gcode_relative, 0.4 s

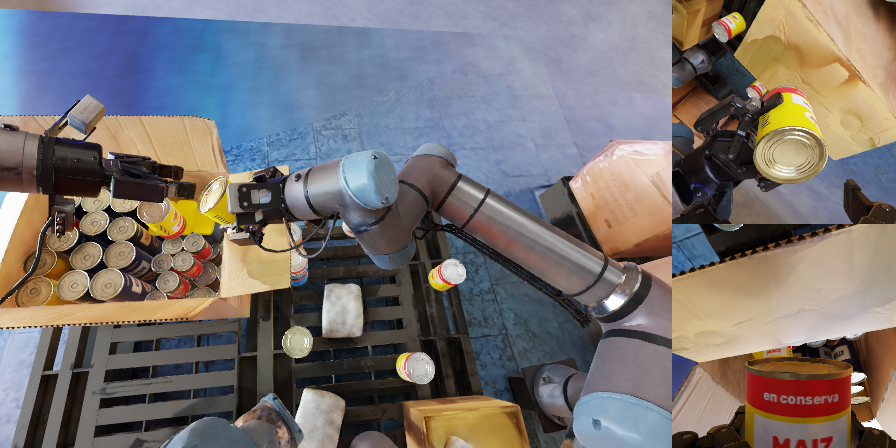R 481 327 565, 25 73 -63, -93 36 5, 74. L 500 374 652, 7 -84 -54, 73 41 -54, 87. Camera 208 215 1102, 38 -13 -92, -17 -98 7

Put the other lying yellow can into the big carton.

T1 G91 G1 X-0.3 Y0.0 Z-0.1 A0.0 B0.0 C0.0 S33.7
T2 G91 G1 X0.0 Y0.0 Z0.0 A0.0 B0.0 C0.0 S87.6
